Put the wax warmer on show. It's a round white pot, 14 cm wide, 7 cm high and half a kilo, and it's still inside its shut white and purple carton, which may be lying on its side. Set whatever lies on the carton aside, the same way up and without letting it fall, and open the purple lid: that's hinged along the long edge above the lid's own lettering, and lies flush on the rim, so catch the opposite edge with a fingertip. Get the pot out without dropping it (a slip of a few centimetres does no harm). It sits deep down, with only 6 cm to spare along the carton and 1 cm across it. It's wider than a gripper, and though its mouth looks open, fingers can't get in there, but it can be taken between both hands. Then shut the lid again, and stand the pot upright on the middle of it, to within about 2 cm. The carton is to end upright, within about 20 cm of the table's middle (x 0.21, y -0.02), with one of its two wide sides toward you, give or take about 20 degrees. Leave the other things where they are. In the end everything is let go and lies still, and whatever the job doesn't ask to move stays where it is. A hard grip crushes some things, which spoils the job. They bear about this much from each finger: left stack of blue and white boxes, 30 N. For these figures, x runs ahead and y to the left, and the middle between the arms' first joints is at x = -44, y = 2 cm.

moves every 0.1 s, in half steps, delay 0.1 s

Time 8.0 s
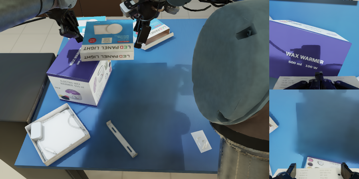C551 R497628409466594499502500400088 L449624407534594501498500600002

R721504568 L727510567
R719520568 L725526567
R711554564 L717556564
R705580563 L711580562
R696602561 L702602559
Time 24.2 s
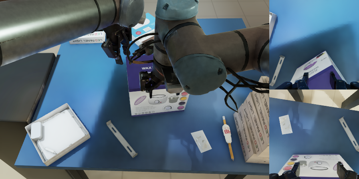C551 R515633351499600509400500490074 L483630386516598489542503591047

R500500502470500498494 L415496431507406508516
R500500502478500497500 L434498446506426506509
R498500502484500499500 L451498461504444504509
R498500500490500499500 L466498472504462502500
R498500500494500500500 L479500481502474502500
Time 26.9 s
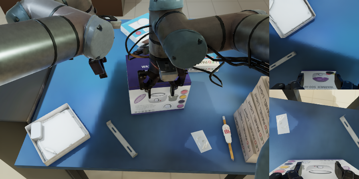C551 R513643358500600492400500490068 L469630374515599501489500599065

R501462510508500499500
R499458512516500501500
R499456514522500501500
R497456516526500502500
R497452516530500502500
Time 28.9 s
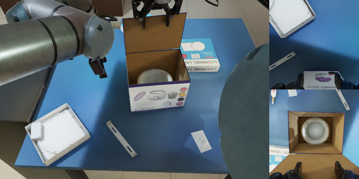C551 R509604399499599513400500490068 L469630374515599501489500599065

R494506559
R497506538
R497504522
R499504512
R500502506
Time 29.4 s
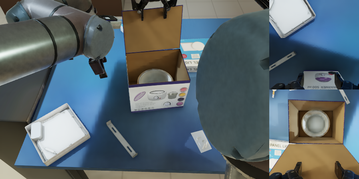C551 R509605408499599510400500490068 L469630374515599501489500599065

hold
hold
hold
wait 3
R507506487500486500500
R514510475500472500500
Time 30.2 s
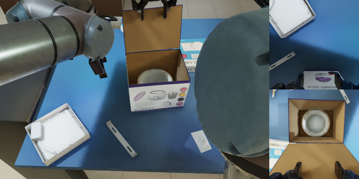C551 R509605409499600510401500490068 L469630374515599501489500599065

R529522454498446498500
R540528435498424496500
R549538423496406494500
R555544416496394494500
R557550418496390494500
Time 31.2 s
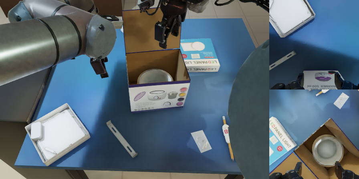C551 R522618391498600504450502414068 L471630375514599501490500599065

R544572461496394494500 L626506528497500522500
R542568465496402494500 L630506527497500522500
R532554474496422496500 L606506523499500518500
R525542480498440496500 L583504517499500514500
R517528487498460498500 L557504512499500510500
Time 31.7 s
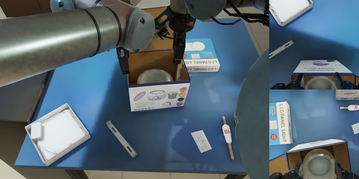C551 R528628386499600501494500400068 L488630379504600500490500600065

R511518489500472498500 L539502507501500508500
R508510493500484498500 L522502505
R504504496500490500500 L512502503
L506502502
hold
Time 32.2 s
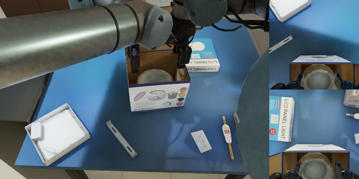C551 R529631384500600500509500400068 L493631380500600500490500600065

hold
hold
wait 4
R500510506500502498500 L499508508
R501522512 L495520516498502500500
R501548512 L497544516
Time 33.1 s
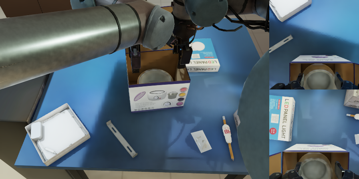C551 R529631384500600500510500401068 L494631380500600500490500600065

R501572510500502496500 L497568514
R502594506 L499590510
R502610502500500494500 L498608504
R502612500 L498610502
R502612498 L498610500
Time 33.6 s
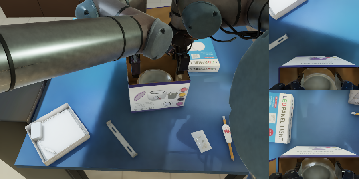C551 R530641386501600500509500400068 L493641382500600500491500600065

R500598498 L498596500502500500500
R500586498 L498584500504500500500
R500572498 L498570500506500500500
R500562498 L500560500508500499500
R500554498 L500552498508500499500
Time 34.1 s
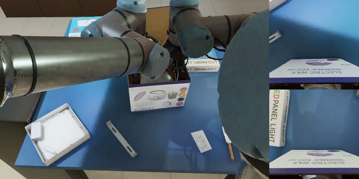C551 R530655386503600500509500400068 L493655382500600501491499600065

R500548500 L500548498508500501500
R500544500 L500542498506500502500
R500542500 L500540500
R500536498 L500534500
R500532498 L500530500
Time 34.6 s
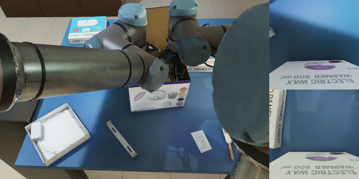C551 R530661386503600500509500400068 L493662382499600505491495599065

R498522498500500500493 L502520500500500500496
R496514498500500502493 L502512500
R494508498500500504489 L504506500500500498492
R494504498498500506489 L504502500500500498492
R494502498498500506492 L504500498500500498493
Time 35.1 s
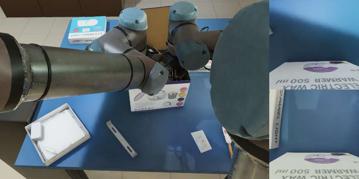C551 R530664386502600501509500400062 L493664382499600505491495599061

R496500500498500506493 L504498498500500498493
hold
R496500498
R496500498
R496500498
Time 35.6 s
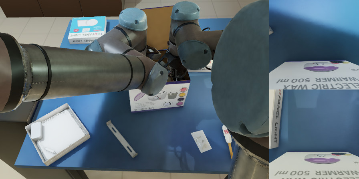C551 R530664386500600500509500400055 L494665382500600505491495599054

R496500498
R496500498
R496500498
R496500498
R494500498 L504498500
R492500499 L506498502
R492484499 L506482502
R492466499 L506464502
R492426499 L506424502
R494388500 L506384502
R494360500 L506354502
R494340498 L506334502
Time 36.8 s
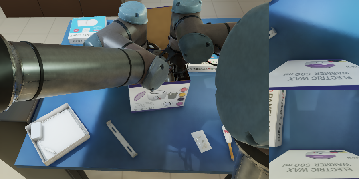C551 R529657386499600500509500400054 L494658382499600504491496599054

R492330499 L506326502
R492326499 L506322502
R492340499 L506336500
R492354499 L506350500
R492388499 L506382500
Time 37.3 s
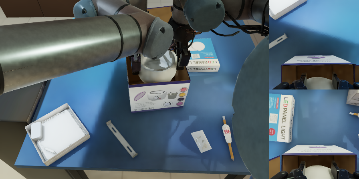C551 R530633386499600500509500400054 L494634382499600504491496599054

R492414499 L506410500
R492442499 L506436500
R492460499 L506456500
R492476499 L506470500
R494486498 L506480500
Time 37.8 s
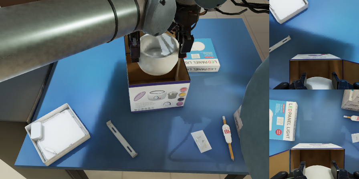C551 R529621386499600500509500400054 L494621382499600504491496599054

R494492498 L506488500
R494494498 L506490500
R494496498 L506492500
R494496498 L506494500
R494498498 L506494502
R494498498 L506494502
R492480501 L508478501
R490464503502500500500 L508460503504500498500
R490418505504500502500 L509416507506500500500
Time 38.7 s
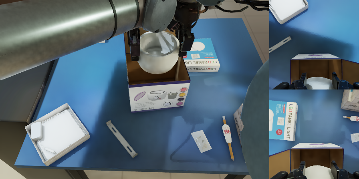C551 R529619386499600500509500400054 L494620382499600504491496599054

R489378509508500501500 L507374512510500499500
R489342511510498501500 L507338514510502499500
R487318513510498501500 L505314516512502499500
R486312531512498501500 L504308532512502499500
R483314549512498503500 L501308550514502499500
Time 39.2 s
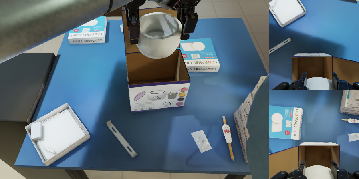C551 R529601388500600504508504400054 L494602384499600508491492599054

R480356592512498503500 L498352594514502497500
R477402632510498503500 L495398633512500499500
R473444662510498503500 L493440665512500499500
R470472682510498503500 L490468685510500499500
R469488692510498503500 L489486693510500499500
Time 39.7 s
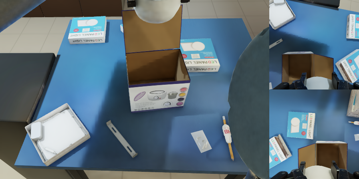C551 R528581403499599510509510401054 L492582399499599515491485598054

R467496695508498501500 L489494697510502499500
R469518672508498501500 L490516675510502499500
R472538650506500502500 L492536653508502499500
R475570606 L497566608506502498500
R481594569 L501590572
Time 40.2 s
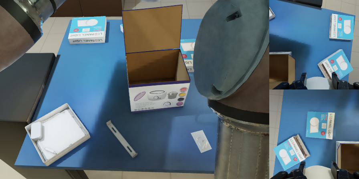C551 R525581430499599515508515401054 L490582426498598519491481598054

R484600535 L504596536
R486602507 L507598510
R490578477 L511572479
R493546452 L511542455
R494520436 L514516437
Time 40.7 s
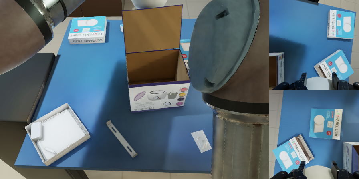C551 R525595436499599515508515402054 L489596432498598520491480598054

R495506426498498502500 L515502429498500498500
R497498422496498500500 L515494425
R497494422494498500500 L515490423496500498500
R496494416492498501500 L517490417494500498500
R498494412492498501500 L516490413494500496500
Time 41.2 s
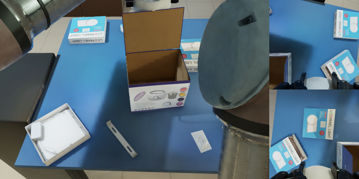C551 R526596425499599514508514401054 L490597422498598519491481598054

R500496406492498501500 L518492407492500497500
R499498402492498501500 L518492403492502497500
R501506392490498501500 L519500395490502497500
R500512386488498501500 L519508387490502497500
R502536380486498501500 L520532380488500497500
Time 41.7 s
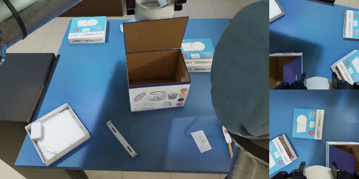C551 R527596412499599510508510401054 L491597408498599515491485599054

R502556378484498501500 L520552378486500497500
R502584384484498501500 L519578387486500497500
R501602394484500501500 L519598395486500497500
R498612412488500501500 L516608413490502497500
R497614426492500501500 L515610429494502496500
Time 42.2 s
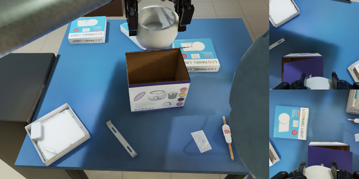C551 R528605395500600503509503400054 L493606391499600507491493599054

R496596446 L513592447
R495578460 L514574463
R494554474 L512550475
R493536484 L511532485
R493520490 L511516491
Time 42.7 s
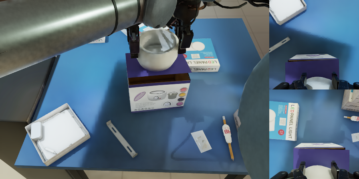C551 R529619387500600500508500400054 L493620383499600505491495599054

R492512495 L510506495
R492506497 L510502497
R492502497 L510498497
R492502497 L510496497
R492500497 L510496497
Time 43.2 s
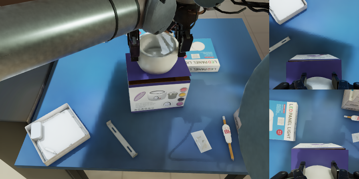C551 R529621386500600500508500400054 L493621383499600505491495599054

R492500497 L510496497
R492500499 L510496499
R492510497 L510506497
R492520495 L510516495
R492526495 L510522493
R492530495 L510526495
R492526495 L510522495
R492522497 L510518497
R492516497 L510512497
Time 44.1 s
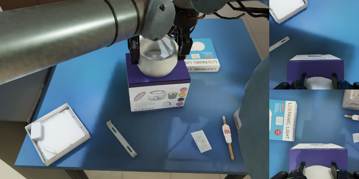C551 R529624386500600500508500400054 L493624382499600505491495599054

R492510497 L510506497
R492508499 L510502499
R492506499 L510500499
R492504499 L510500499
R492504499 L510500499
R492504499 L510500499
R492504499 L510500499
R500504498 L504500498
R506504500 L496500496
R528498502 L476494496
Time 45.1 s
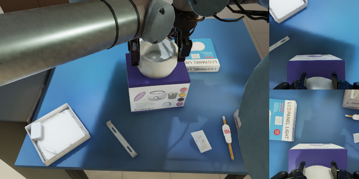C551 R529625386500600500508500400054 L493626382499600505491495599054

R548492503 L453488493
R583468507 L417466489
R611446509 L389444489
R617436510 L381434488
R617430512 L381430486
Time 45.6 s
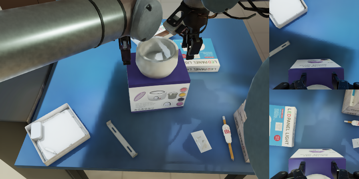C551 R538622386499600500509500400054 L485622381500600505491495599054

R595440510 L403442488
R575452507 L423454489
R550466505 L447468493
R532478504 L466480494
R518486503 L480488497
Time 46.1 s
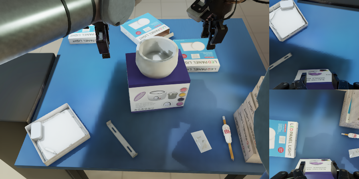C551 R552614388499600500509500400054 L471614380500600505491495599054

R510492501 L490494497
R506494502 L494496498
R502496502 L496498498
hold
hold
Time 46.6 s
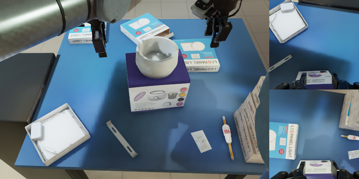C551 R553613388499600500509500400054 L470613380500600505491495599054

hold
hold
hold
hold
hold
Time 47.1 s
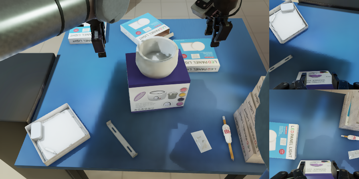C551 R553613388499600500509500400054 L470613380500600505491495600054

hold
hold
hold
hold
hold
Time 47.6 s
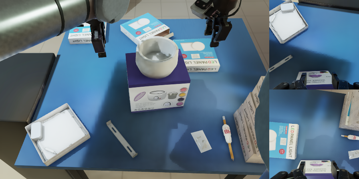C551 R553613388499600500509500400054 L470613380500600505491495600054

hold
hold
hold
hold
hold
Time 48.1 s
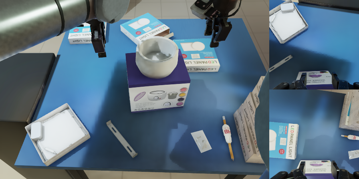C551 R553613388499600500509500400054 L470613380500600505491495600054

done
